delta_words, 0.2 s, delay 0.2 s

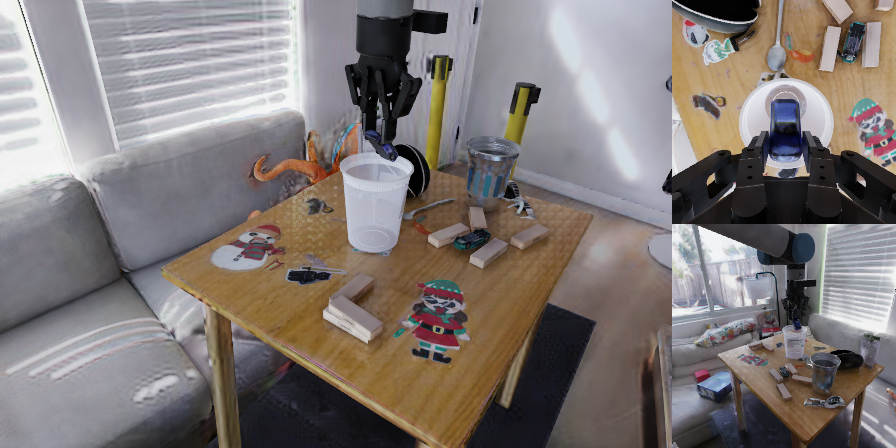R 65 228 661, 0 100 0, 64 0 -77, 30. Camera 431, 0 52 86, 100 0 0

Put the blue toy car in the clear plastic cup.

R down 83 tipaway 0 close 30
